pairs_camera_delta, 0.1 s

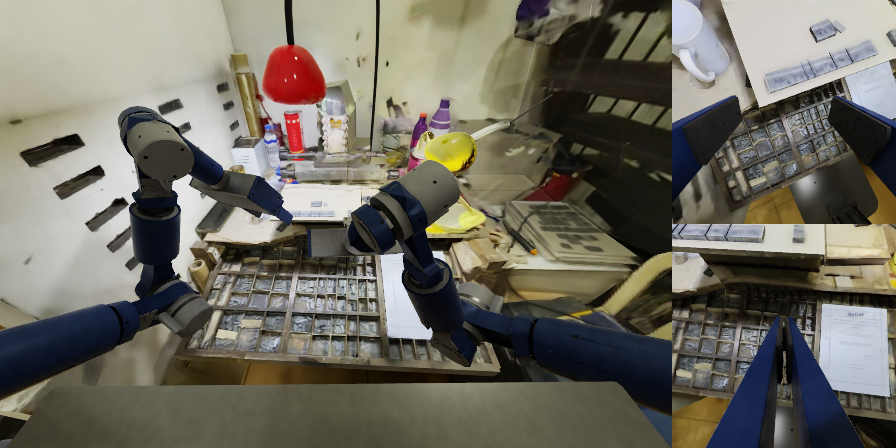R 28 55 526, -3 16 99, 100 -5 3, 1. L -157 -22 568, 29 33 90, 91 21 -37, 85. Base. Head 0 42. Camera 513, -1 -75 -66

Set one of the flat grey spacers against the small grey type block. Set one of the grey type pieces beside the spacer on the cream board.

R: position x=+0 y=-12 z=-4 rotation rx=+0.5 ry=-0.3 rz=-0.2 grip=-1 | L: position x=-9 y=+5 z=-3 rotation rx=-0.5 ry=-2.8 rz=-1.4 grip=+1 | base forward=+0 left=+0 turn_left=+0.0
